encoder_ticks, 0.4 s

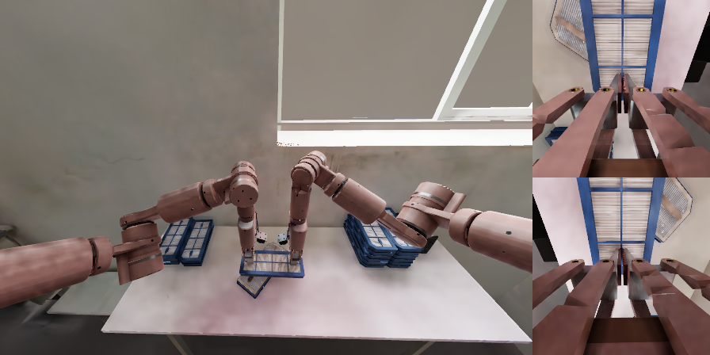R joints -21 96 53 -61 43 112 -32, 415 -78 95, 0 0 -100, 100 -2 0, 2. L joints -150 -109 144 -70 -44 108 9, 418 64 101, 0 1 -100, -100 2 0, 2. Torso joints 81. Base. Camera 54 0 645, 85 2 -53, 1 -100 -2
1807,3137,2657,1358,2539,3324,1682,2,341,805,3689,1247,1547,3276,2147,2,81,0,0,2048

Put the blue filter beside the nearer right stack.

1807,3137,2656,1358,2538,3324,1680,0,341,805,3689,1246,1547,3276,2145,22,81,0,0,2048
